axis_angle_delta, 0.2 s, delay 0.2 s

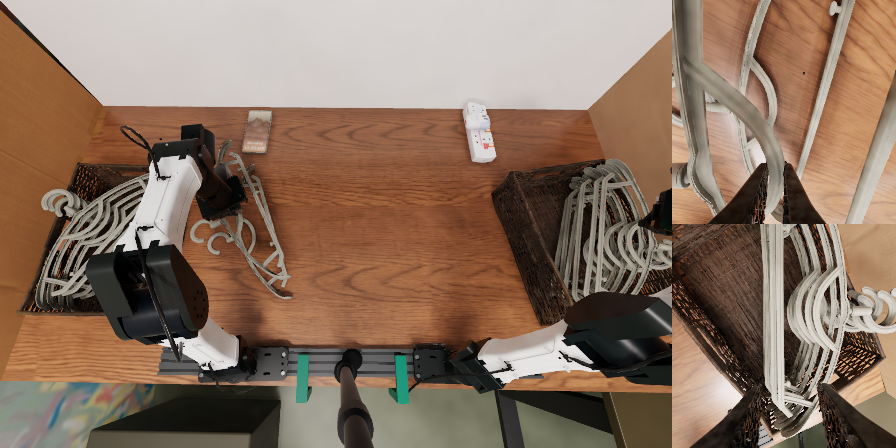R 253 -541 291, 19 -24 -95, -32 -93 17, 31. L 347 277 123, 3 -11 -99, 45 -89 11, 11. Camera 61 31 791, 36 1 -93, 1 -100 -1

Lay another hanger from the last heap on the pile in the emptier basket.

right position: 0.0 0.0 0.0; gripper: 3.2
left position: -0.2 1.1 1.5; rotation: 0.59 -0.23 -0.77 4.1; gripper: 0.0
